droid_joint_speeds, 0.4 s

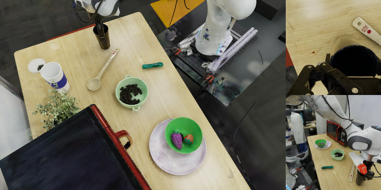R joints -10 18 -33 -121 15 136 -24, 426 -380 105, -2 1 -100, 50 87 0, 76. Camera 795 338 940, -30 -34 -89, -74 68 -1

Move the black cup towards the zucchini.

[-0.02, 0.00, 0.02, 0.00, -0.01, 0.00, 0.01, 0.59]
